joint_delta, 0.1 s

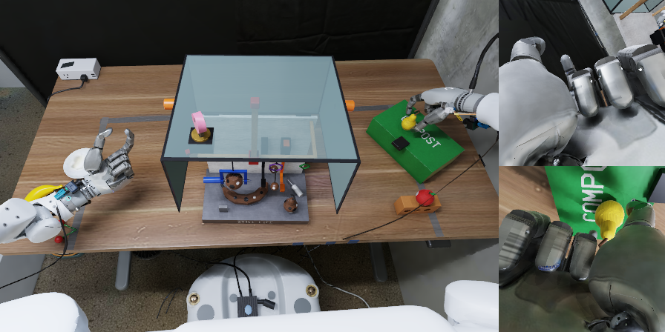R joints -25 -64 -26 -57 -22 31 29, 602 -505 116, 0 5 -100, -99 16 1, 56, tips -68 -133 231, -66 -200 232, -28 -145 132, -7 -147 129, 13 -153 122. L joints -6 74 112 -72 -139 27 -64, 525 322 240, 30 -47 83, 24 -81 -54, 29, tips -67 148 218, -67 187 219, -33 152 123, -12 153 120, 8 160 113. Camera 33 31 868, 51 -3 -86, -7 -100 0

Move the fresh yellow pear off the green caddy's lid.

R503507495513493507490502t500499500i500500500 L500500500500500500500502t500501500i500500500r500500500
